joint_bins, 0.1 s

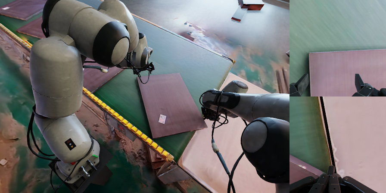R joints 13 35 0 -106 1 140 23, 619 -153 16, -2 0 -100, -20 -98 0, 1. L joints -9 20 15 -126 -26 159 -21, 616 370 85, 27 -4 -96, 71 -67 23, 89. Camera -3 1 788, 52 28 -81, 59 -80 10

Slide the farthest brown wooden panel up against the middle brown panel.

128 126 129 126 130 127 128 0 129 120 130 123 133 127 132 255
